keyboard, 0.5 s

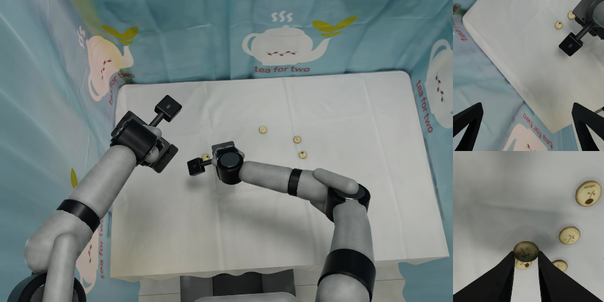R -17 1218 371, 1 100 1, -23 -1 97, 23. L -191 907 336, -3 96 29, 78 20 -59, 89. Camera 1258, -1 94 33, 100 2 0

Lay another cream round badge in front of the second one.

R> a2 f18 w2 x4
